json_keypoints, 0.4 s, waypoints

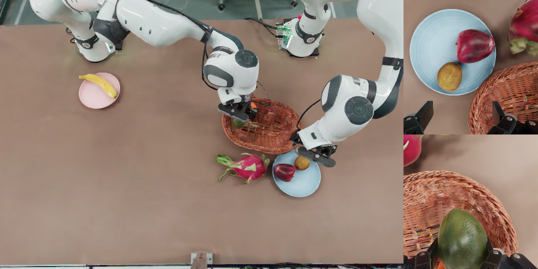R 427 177 88, 10 6 -99, -49 -87 -10, 59. L 587 406 146, -3 0 -100, -41 -91 1, 80. Camera 862 33 1045, -35 -2 -94, 1 100 -2
{"right": {"points": [415.6, 169.8, 207.4, 446.3, 210.8, 91.9, 407.8, 142.3, 84.3]}, "left": {"points": [591.4, 406.3, 266.1, 566.7, 360.6, 146.9, 608.1, 451.8, 145.4]}}

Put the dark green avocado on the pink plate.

{"right": {"points": [421.2, 70.7, 270.8, 434.4, 85.5, 150.9, 400.8, 67.2, 151.0]}, "left": {"points": [477.2, 309.6, 271.6, 470.7, 260.5, 151.4, 482.5, 359.7, 151.7]}}
